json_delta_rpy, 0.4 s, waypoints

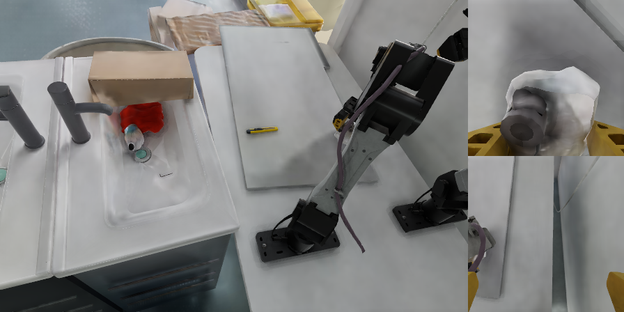R 275 -240 310, 45 1 -89, 1 -100 -1, 94. L 258 -44 77, -4 5 -100, -82 -57 1, 51. Camera -171 467 663, 55 -22 -81, -22 -97 11

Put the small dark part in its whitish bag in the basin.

{"right": {"position": {"x": 0.1, "y": 0.1, "z": 0.2}, "rotation": {"roll": 0.0, "pitch": -0.1, "yaw": 0.0}}, "left": {"position": {"x": 5.6, "y": -4.9, "z": 18.1}, "rotation": {"roll": -2.0, "pitch": -2.4, "yaw": 0.5}, "grip": 0.11}}
